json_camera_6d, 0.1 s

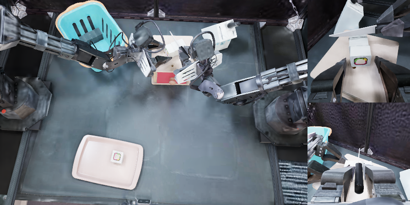R 94 -167 763, -42 -70 57, 90 -43 13, 12. L 40 -173 815, 86 -22 45, 39 85 -34, 50. Camera 827, 1 -36 -93
{"right": {"position": [0.094, -0.167, 0.763], "rotation": [-0.156, -0.567, -0.809, 0.896, -0.426, 0.127], "gripper": 0.012}, "left": {"position": [0.040, -0.173, 0.815], "rotation": [0.314, -0.470, -0.825, 0.395, 0.855, -0.337], "gripper": 0.050}}

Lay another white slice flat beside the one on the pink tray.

{"right": {"position": [0.089, -0.159, 0.768], "rotation": [-0.151, -0.566, -0.810, 0.891, -0.433, 0.136], "gripper": 0.000}, "left": {"position": [0.046, -0.173, 0.818], "rotation": [0.323, -0.463, -0.826, 0.391, 0.860, -0.329], "gripper": 0.050}}
